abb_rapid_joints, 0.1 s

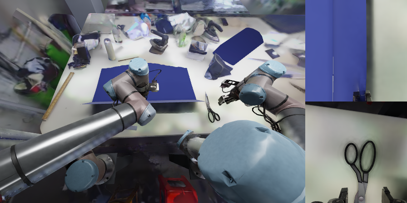R joints 44 -102 127 -115 -90 -52, 347 -474 161, 0 0 -100, -12 99 0, 49. L joints 39 -91 119 -119 -90 -139, 382 47 154, 0 0 -100, -100 1 0, 9. Camera 77 13 769, 44 -4 -90, -4 -100 2
T_ROB_R: MoveAbsJ [44.2,-102.2,127.4,-114.6,-90.4,-52.2], vmax, fine, tool0;
T_ROB_R: g_MoveTo 49.4;
T_ROB_L: MoveAbsJ [39.4,-90.7,119.0,-118.7,-90.4,-139.4], vmax, fine, tool0;
T_ROB_L: g_MoveTo 8.9;

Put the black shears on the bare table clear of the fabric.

T_ROB_R: MoveAbsJ [43.7,-103.4,126.5,-112.6,-90.4,-52.7], vmax, fine, tool0;
T_ROB_R: g_MoveTo 49.6;
T_ROB_L: MoveAbsJ [33.7,-89.9,131.4,-132.0,-90.3,-145.1], vmax, fine, tool0;
T_ROB_L: g_MoveTo 0.0;
